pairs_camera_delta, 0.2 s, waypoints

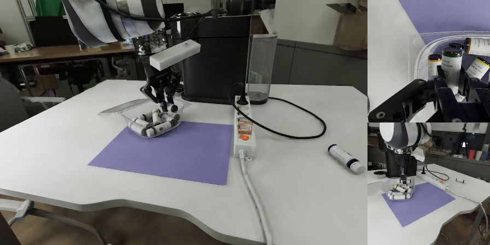R -49 -52 634, 19 82 54, -72 49 -49, 23. Camera 306, -5 -89 -46

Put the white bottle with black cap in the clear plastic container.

position x=+4 y=+15 z=+16 rotation rx=+1.0 ry=-0.1 rz=-0.1 grip=-22
